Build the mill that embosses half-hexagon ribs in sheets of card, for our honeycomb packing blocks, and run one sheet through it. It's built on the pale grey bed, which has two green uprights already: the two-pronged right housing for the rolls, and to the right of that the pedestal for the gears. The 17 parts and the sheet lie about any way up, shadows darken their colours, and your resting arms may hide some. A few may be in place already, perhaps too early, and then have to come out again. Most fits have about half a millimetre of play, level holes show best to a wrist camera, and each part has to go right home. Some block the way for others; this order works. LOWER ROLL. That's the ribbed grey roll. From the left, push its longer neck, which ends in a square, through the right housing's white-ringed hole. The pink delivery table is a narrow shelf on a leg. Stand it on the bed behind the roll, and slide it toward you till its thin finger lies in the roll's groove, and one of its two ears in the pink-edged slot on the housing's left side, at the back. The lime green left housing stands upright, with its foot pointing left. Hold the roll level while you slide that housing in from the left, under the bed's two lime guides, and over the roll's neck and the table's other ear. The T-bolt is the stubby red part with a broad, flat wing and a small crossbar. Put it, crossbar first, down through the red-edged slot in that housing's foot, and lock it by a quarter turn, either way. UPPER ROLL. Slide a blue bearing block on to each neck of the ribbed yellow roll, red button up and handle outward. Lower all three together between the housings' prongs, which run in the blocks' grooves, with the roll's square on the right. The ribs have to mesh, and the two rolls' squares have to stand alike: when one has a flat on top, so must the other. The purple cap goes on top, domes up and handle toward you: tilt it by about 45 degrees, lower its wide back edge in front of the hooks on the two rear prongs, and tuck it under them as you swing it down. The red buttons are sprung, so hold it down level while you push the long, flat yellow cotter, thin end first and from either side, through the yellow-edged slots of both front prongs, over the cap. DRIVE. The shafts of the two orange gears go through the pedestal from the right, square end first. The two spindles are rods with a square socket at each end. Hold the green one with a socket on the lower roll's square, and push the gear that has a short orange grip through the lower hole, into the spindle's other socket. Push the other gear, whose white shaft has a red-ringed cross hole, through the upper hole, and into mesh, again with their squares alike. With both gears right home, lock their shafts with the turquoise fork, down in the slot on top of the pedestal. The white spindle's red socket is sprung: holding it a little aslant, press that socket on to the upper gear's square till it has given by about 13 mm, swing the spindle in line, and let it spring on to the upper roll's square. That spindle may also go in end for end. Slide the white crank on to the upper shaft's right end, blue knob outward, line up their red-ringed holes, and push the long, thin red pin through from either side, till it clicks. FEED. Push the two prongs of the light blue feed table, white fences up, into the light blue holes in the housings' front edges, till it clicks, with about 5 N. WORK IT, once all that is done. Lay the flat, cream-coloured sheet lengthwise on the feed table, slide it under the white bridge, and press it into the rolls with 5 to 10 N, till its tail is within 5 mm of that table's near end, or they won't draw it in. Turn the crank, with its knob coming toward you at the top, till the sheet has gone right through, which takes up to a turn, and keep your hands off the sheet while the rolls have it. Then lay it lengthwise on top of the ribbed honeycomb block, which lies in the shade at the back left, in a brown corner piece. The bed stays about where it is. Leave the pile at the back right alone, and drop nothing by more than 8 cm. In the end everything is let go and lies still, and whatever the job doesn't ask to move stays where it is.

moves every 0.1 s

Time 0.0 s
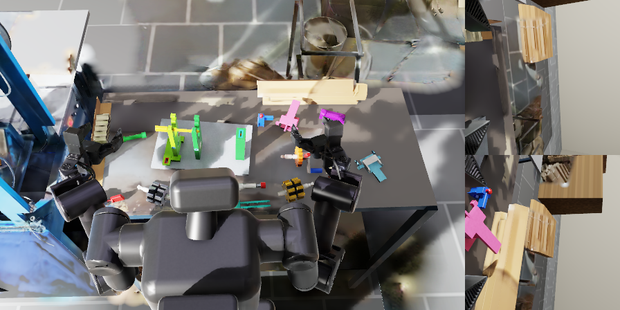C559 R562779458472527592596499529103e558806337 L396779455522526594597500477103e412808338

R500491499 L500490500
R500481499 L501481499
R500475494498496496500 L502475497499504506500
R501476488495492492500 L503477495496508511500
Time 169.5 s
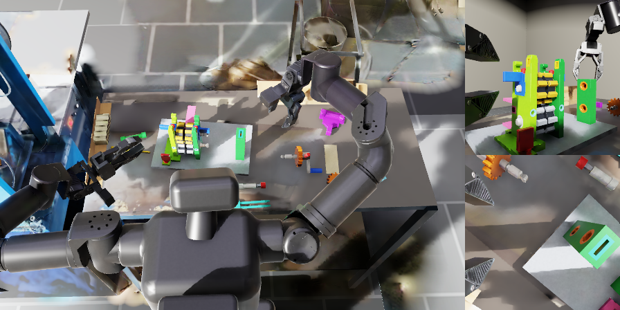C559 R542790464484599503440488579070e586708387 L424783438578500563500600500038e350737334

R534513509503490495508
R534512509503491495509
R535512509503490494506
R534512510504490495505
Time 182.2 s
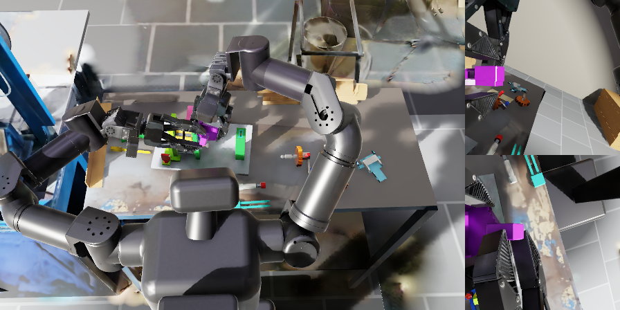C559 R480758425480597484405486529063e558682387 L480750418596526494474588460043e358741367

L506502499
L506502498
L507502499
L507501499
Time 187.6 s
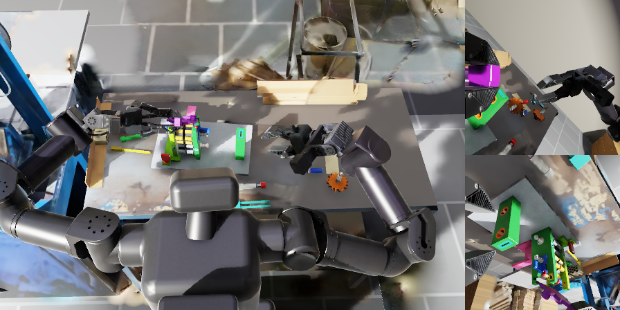C559 R525773429431561539455421542048e609758335 L461755438598519509492570429026e357743363

R469510485507501510500
R467507487507501511500
R466504488507501511500
R466503488506501511500
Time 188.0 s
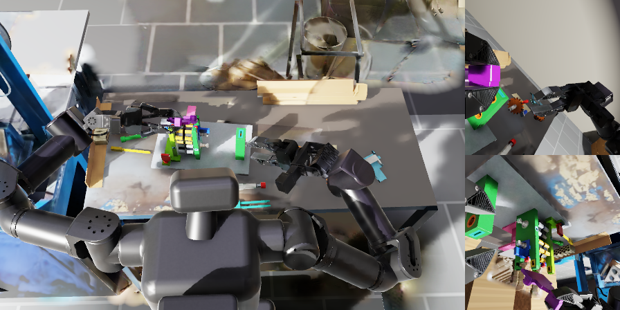C559 R512775424424545546467411533045e603771327 L462755438598519508492570429026e357743363

R465502490507501511500
R464501492507502510500
R464500491506502510500
R463497492507501511500
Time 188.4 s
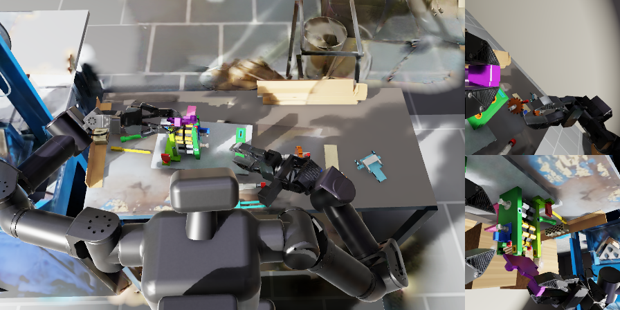C559 R498775421420528553481404523045e596780322 L462755438598519508492570429026e357743363

R465497493507501510500
R469497495506501509500
R479496497503501506500
R484497498502501505500
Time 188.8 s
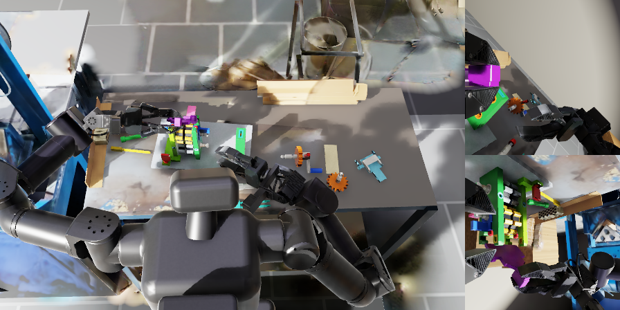C559 R487774420418516556491402516045e589787319 L462755438598519508492570429026e357743363

R485496498504501505500
R485497498503501505500
R488498499502500504500
R490497500502500503500
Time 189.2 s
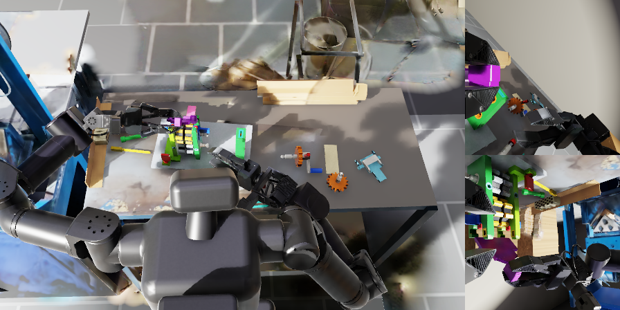C559 R482773419418509557497401512045e585790318 L462755438598519508492570429026e357743363

R493499501e490508498
R494499500502501502500e489507497
R494499501502501502500
R493501500501501502500
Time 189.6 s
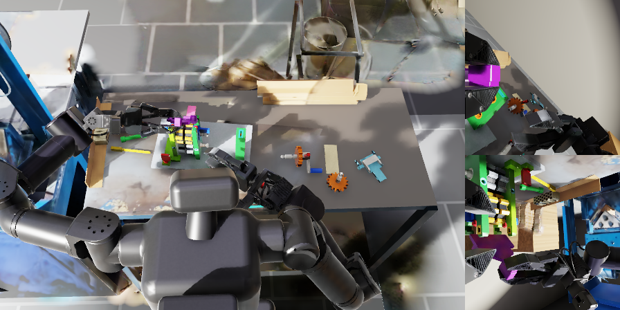C559 R479773418418506558499400509045e581793317 L462755438598519508492570429026e357743363

R494500500501501502500
R497499501
hold
R501501502
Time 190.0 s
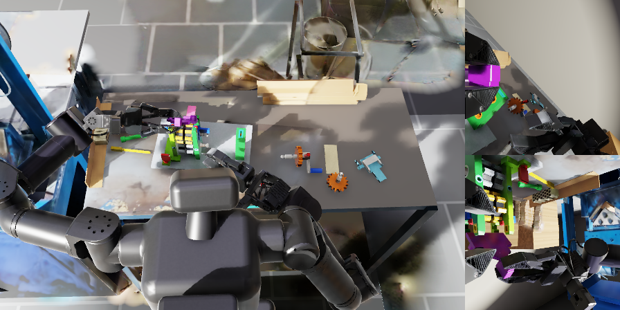C559 R477773418419504558501400508045e580794317 L462755438598519508492570429026e357743363

R501501502
R501501502
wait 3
L500502501
L500505502500500499490
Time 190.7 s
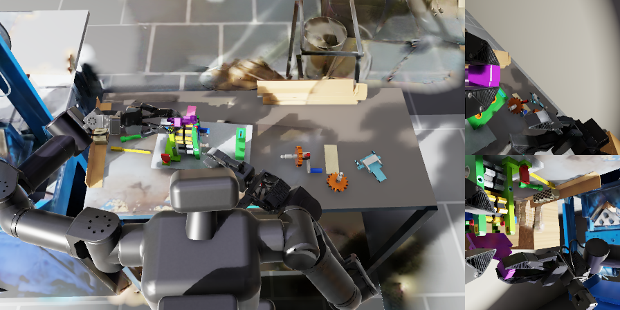C559 R478773419419504558501400508045e580794317 L462755438598519508492571430026e357743363

L500508503
L500510502
L500507502
L500507503501500500490
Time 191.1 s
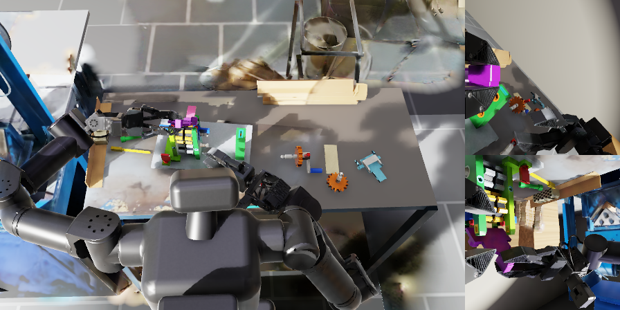C559 R478773419419504558501400508045e580794317 L462759439598518508493571430026e357745364

L501508505
L501507505
L500506500506500499490
L499508496511500499490
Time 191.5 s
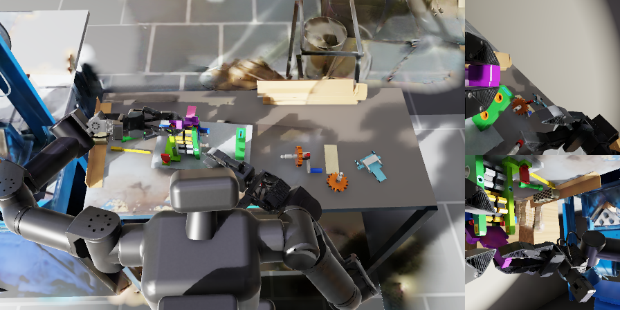C559 R478773419419504558501400508045e580794317 L462761439598517509493576435026e358746366

L499507496508500499490
L498507497508499499490
L498508497510499499490
L497507497508500500490
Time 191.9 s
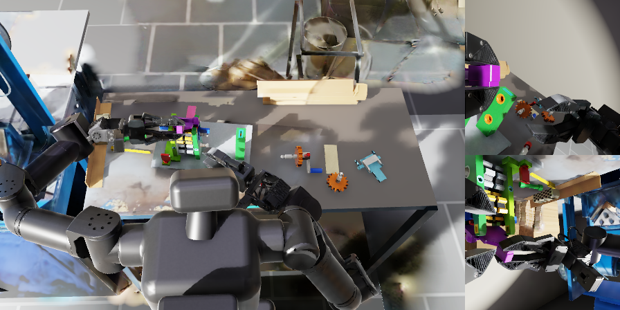C559 R478773419419504558501400508045e580794317 L462764437598514511495584446026e358747365

L497507498508500500490
L498509498511499499490
L499507498508499499490
L499507498508500499490
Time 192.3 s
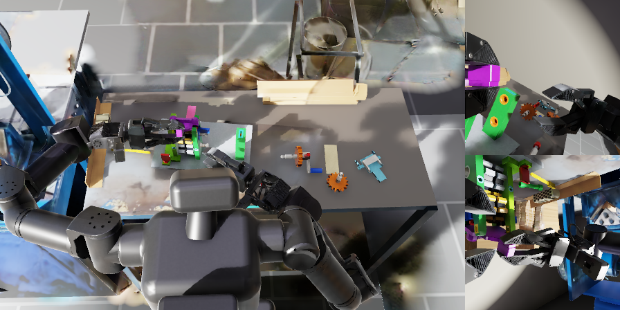C559 R478773419419504558501400508045e580794317 L462766436598511514496591458026e358749364

L499509497511500499490
L499507498508500499490
L500507498508500499490
L500509497511500499490
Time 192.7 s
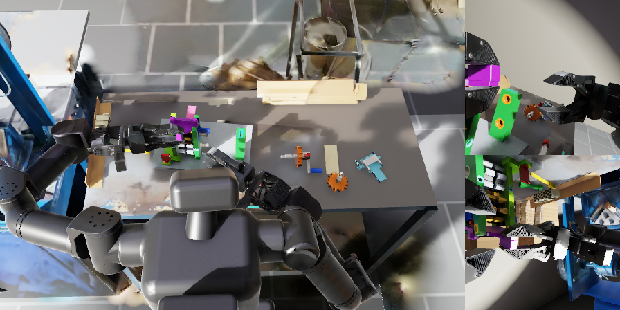C559 R478773419419504558501400508045e580794317 L461769435599507515497596472026e358750364

L500507498508500499490
L500507499508500499490
L500508499511500499490
L501506499509499499490
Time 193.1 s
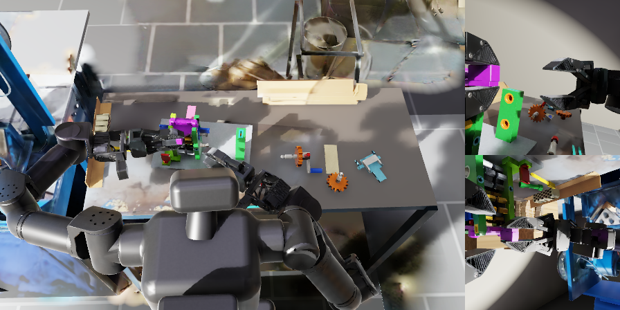C559 R478773419419504558501400508045e580794317 L461773434599504515498599485026e359752364

L501505500507499499490e501508496
L500506500508500499490e501509497
L500507500508500499490
L501505500505499499490
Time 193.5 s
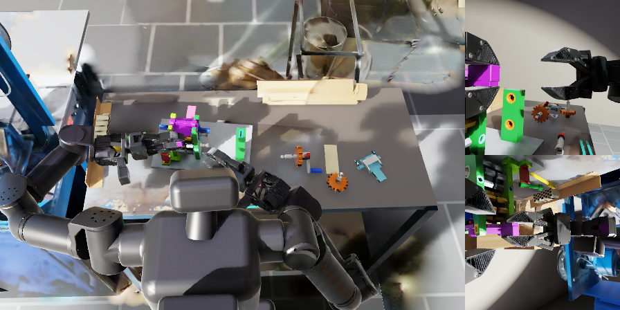C559 R478773419419504558501400508045e580794317 L461775434599501515500600496026e359754363

L501504500505499499490
L500506500507500500490
L500504500505500500490
L501501501
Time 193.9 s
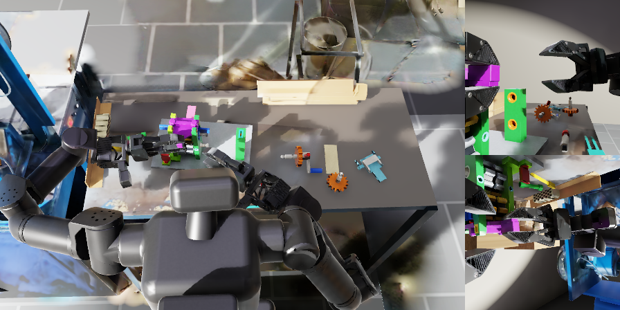C559 R478773419419504558501400508045e580794317 L461777433599499516500600503026e359755362

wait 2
L500500500
hold
L500500500500500500520
L500500500500500500520
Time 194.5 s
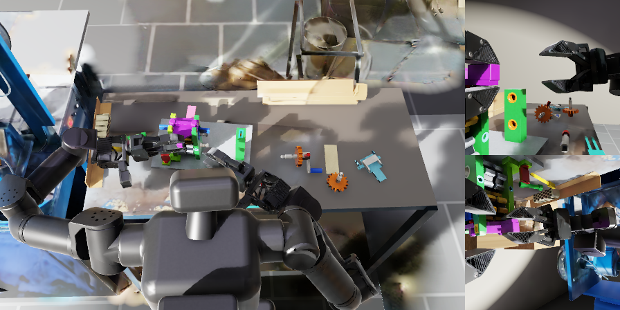C559 R478773419419504558501400508045e580794317 L461776433599499516500600503033e359755362

L500500500500500500516
L499500500500500500506
hold
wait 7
R495500504 L491500499
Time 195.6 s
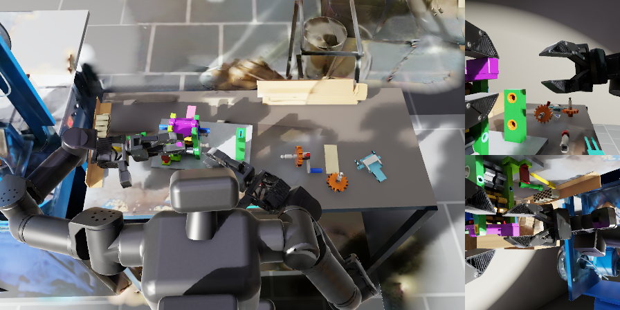C559 R477773419419504558501400508045e579794317 L461776433599499515501600503044e359755362

R490500508 L482500497
R483500512 L471502499498498502500
R480500514 L465504500497497503500
R483499511 L471503502497497502500
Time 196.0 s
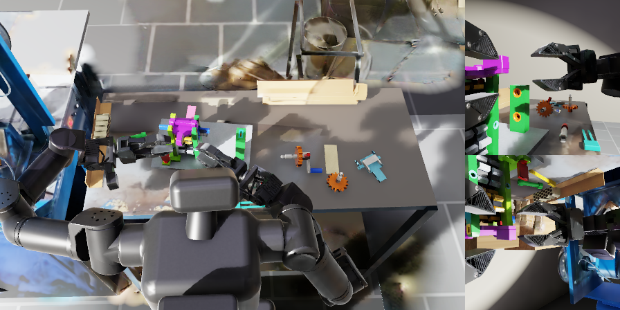C559 R471773424419504558501400508045e574799324 L450778432599502517498600500044e356751358

R484499510 L476504504493495505500
R483500511 L476505506489492509500
R485499510 L473508507488490511500
R489499507 L474508508488490511500
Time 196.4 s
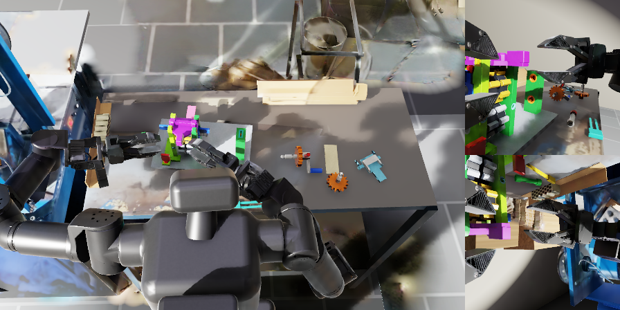C559 R466773428419504558501400508045e569802329 L440781435595517527487598483044e353746353

R495500503 L475509508488491510495
L475508509488491510495
L475509509487491511492
L476509509487492510495
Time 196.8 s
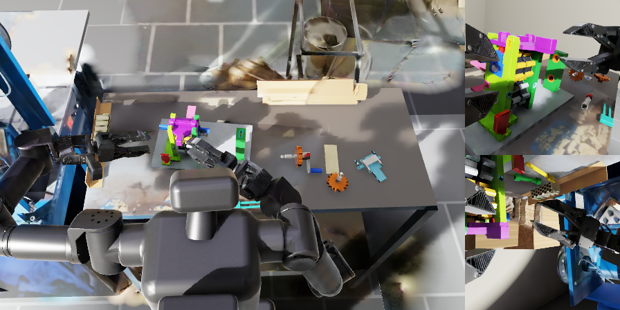C559 R465773428419504558501400508045e568802330 L430785438587537533476590463038e352742348

L477509509487492510493
L477509509487492510495
L477508509487492510493
L477508509486492509495
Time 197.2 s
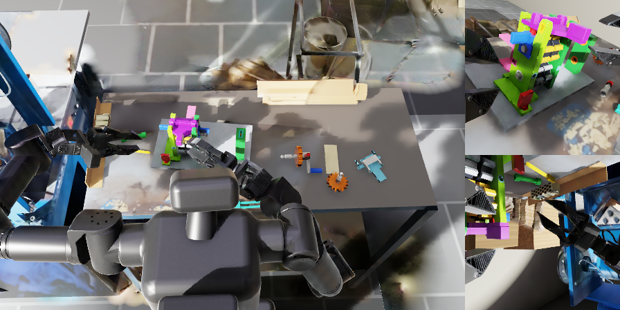C559 R465773428419504558501400508045e568802330 L419790442576556533469576442031e351740346

L478507509486493508493
L478506510486493508494
L479506511486493508493
L480506511486493508495
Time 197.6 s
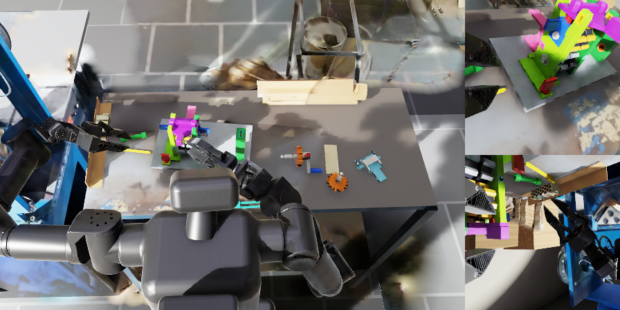C559 R465773428419504558501400508045e568802330 L409794445564572526467556424023e352740349

L480506511486493507500
L480506511485493506500
L480506511485492506500
L481506512485492505500
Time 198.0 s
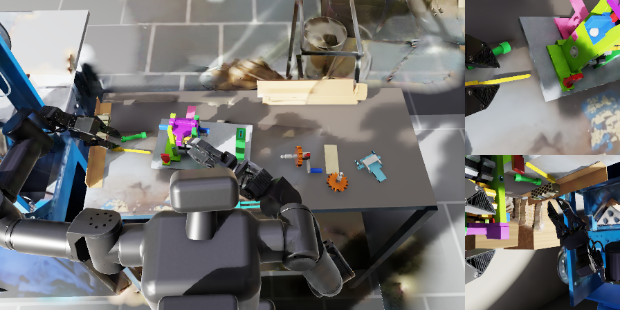C559 R465773428419504558501400508045e568802330 L399799448553583515472534410022e354742355

L481506511485492504500e510512524
L481507512485492504500e512512526
L483511510484492503500
L485511509485492502500
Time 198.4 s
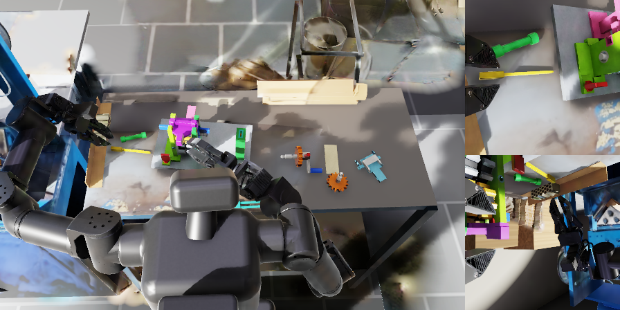C559 R465773428419504558501400508045e568802330 L390803452547588501482511402022e358746365

L492504508491495500500
L495505507495497500500
L495508505495497500500
L496509504495498500500
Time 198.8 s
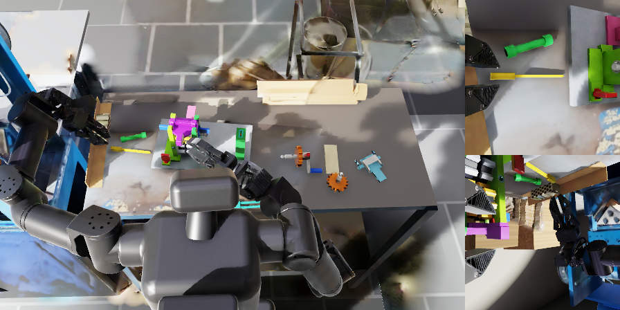C559 R465773428419504558501400508045e568802330 L386806454547588496488502401022e361747371

L497507504497499500500
L499505503498499500500
L502505501
L504506500
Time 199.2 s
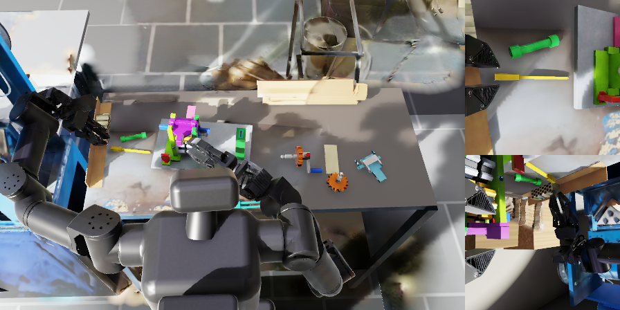C559 R465773428419504558501400508045e568802330 L386808455547588495489500401022e363748373

L505507500
L505507499e500496501
L505504499e500495501
hold
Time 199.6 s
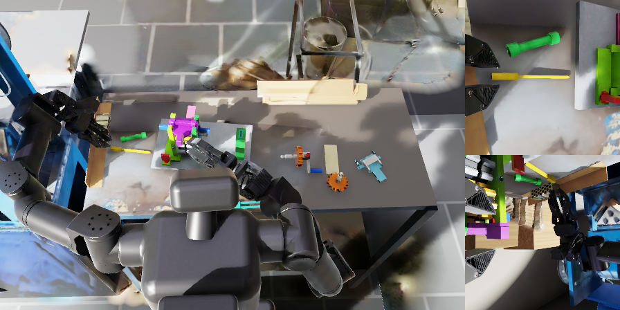C559 R465773428419504558501400508045e568802330 L387810454546588494489499401022e363748373

L501498501
hold
hold
R497500502 L502502500
R494500504 L504505500
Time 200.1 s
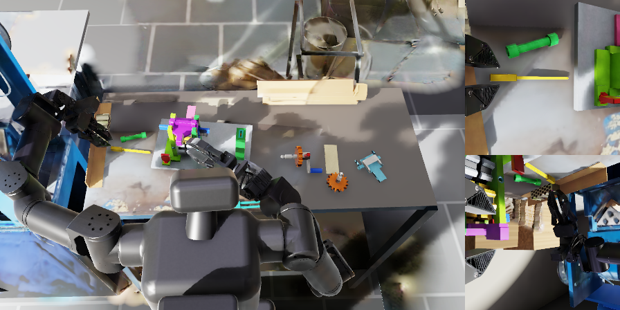C559 R464774428419504558501400509045e568803331 L387810455547588495489500401022e363747373

R490500507 L506510498
R488500508 L506514497
R491499506 L504511497
R493498505 L504509498
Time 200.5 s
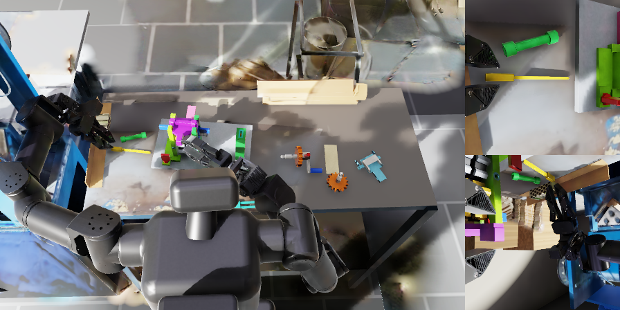C559 R460774431419504558501400509045e565804334 L389814455547588495489500401022e363748373

R493499506 L505509498
R493499505 L505510498
R494499505 L504509498
R494499505 L504509499
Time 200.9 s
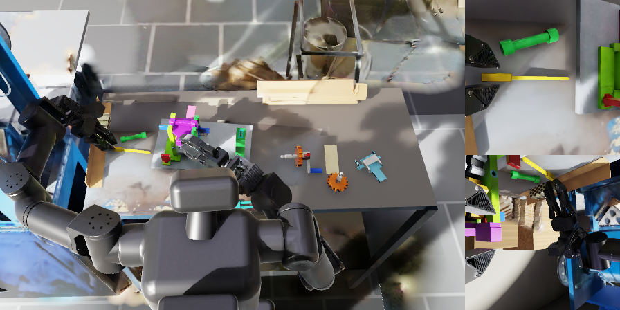C559 R458774433419504558501400509045e563805336 L390816454547588495489500401022e363749373

R493499505e500500511 L505509498
R494499504e502499510 L505507498
R497499501500499499466 L502505499499500500478
R499499500500499500466 L501503499499500500478
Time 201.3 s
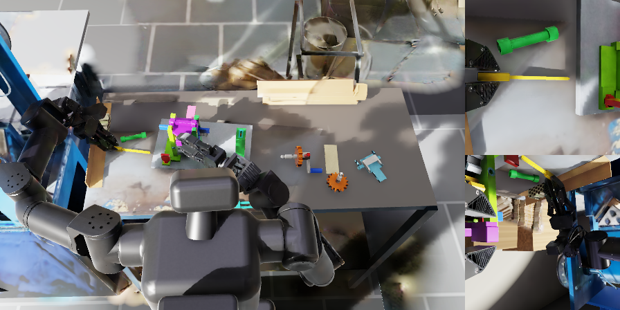C559 R456774434419505558500400509031e563805339 L391818454547588495490500401013e363750373

R500499500500500500474 L501502499500500500486
R500500501500500500486 L501502499500500500488
R500499501500500500486 L500502499499500500488
R500499500500500500486 L500502499499500500488
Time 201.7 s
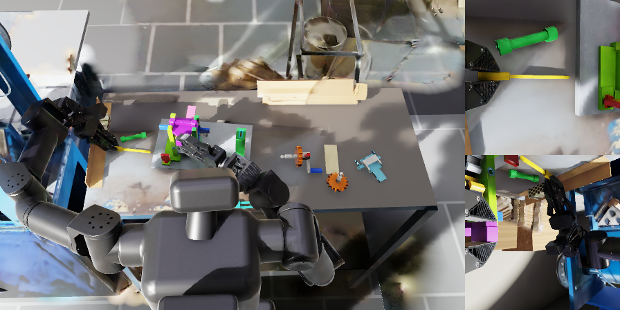C559 R456774434418505558500400509026e563804339 L392818454547588495490500401012e363750373

L500502499
L500502499
L500502499
L500502499
L500502499
L500502499
L500502499
L500502499
L500494499
L500485499
L506468499
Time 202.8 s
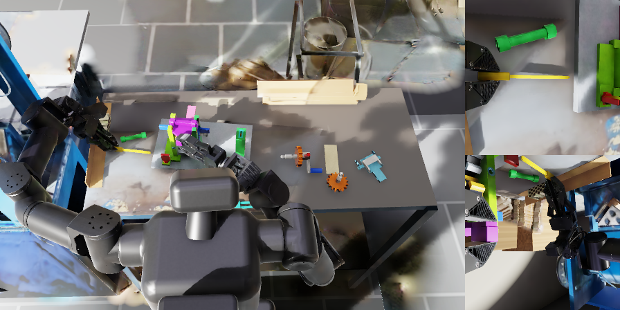C559 R456774434418505558500400509026e563804339 L392815453546588493490497401012e363749372

L511454500
L517447499
L519447498502500498490
L521448498502500498490
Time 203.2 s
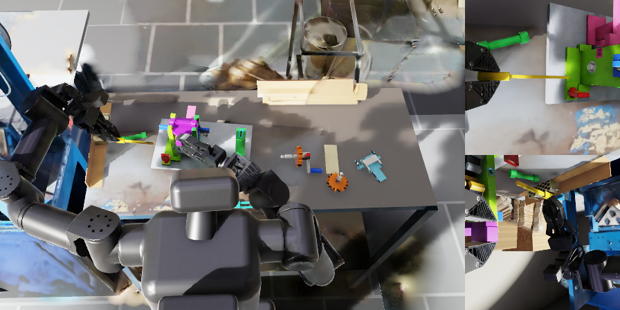C559 R456774434418505558500400509026e563804339 L399798451548588493490497401012e360743370

L520449498
L521450497502501498490
L521452497502501498490
L519461498
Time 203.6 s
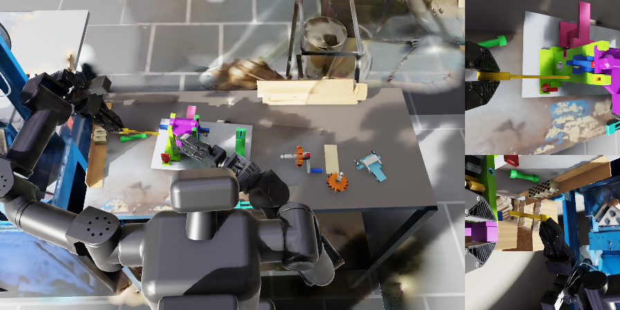C559 R456774434418505558500400509026e563804339 L406781450549587493490498400012e360739370

L520466498
L516481498
L512491500
L509498500
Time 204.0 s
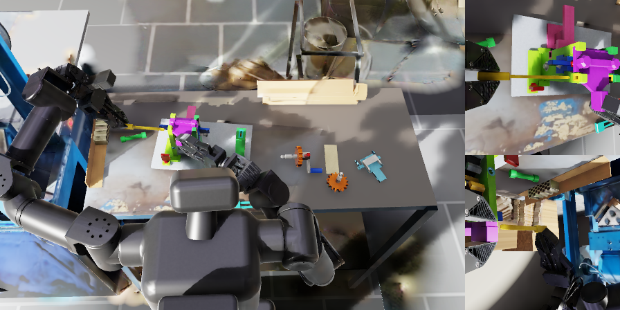C559 R456774434418505558500400509026e563804339 L412775449549587494490499401012e360737371

L507498500e499493498
L504498500e499493498
L499495501
L500495501
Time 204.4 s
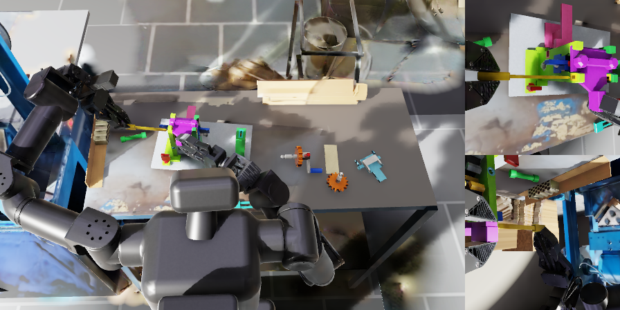C559 R456774434418505558500400509026e563804339 L413776449549587493490498401012e360736371

L500496501
L500496501
L500497501
L500499500
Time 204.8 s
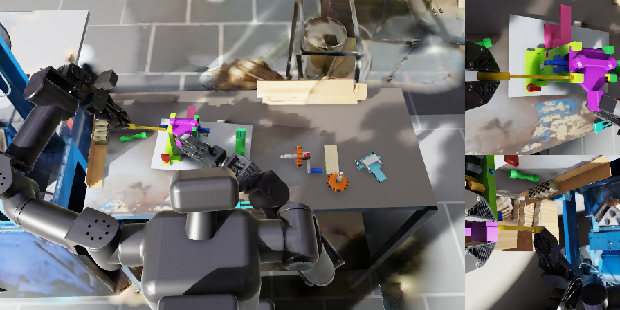C559 R456774434418505558500400509026e563804339 L413775449549587494490499401012e360735371

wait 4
R500503500504500500490
R500506499507499500490
R500507499508499500490
R500507499508499500490
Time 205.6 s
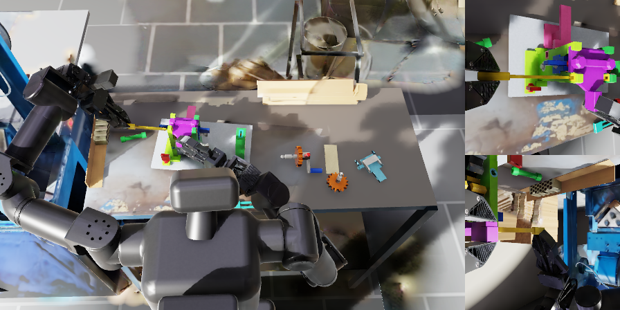C559 R456776434418500557500400499026e565804338 L413775449549587494490499401012e360735371

R500504500505500500490
hold
hold
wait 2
L499499500500499499490
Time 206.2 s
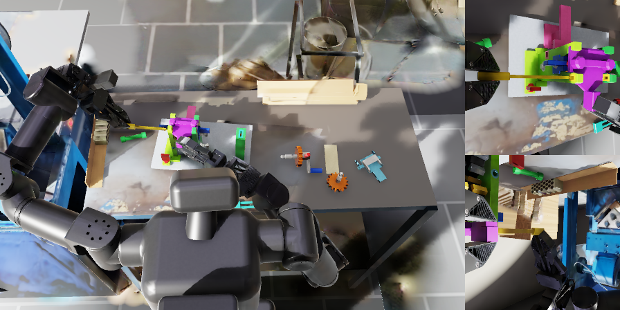C559 R456777433418498557500400497026e566803338 L413775449549587494490499401012e360735371

L498499500
L500500499
L503501499
L505501499
